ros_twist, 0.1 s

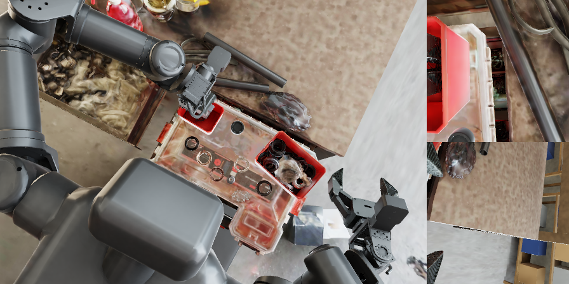R 378 -342 183, 78 21 -58, 27 -96 2, 95. L 332 98 41, -1 0 -100, -4 -100 0, 3. Camera 148 -50 1061, 12 7 -99, 50 -87 0

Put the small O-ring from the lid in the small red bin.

right_twist: {linear: {x: 0.000, y: 0.000, z: 0.000}, angular: {x: 0.00, y: 0.00, z: 0.00}}
right_gripper: {position: 0.091}
left_twist: {linear: {x: 0.000, y: 0.000, z: 0.000}, angular: {x: 0.00, y: 0.00, z: 0.00}}
left_gripper: {position: 0.000}
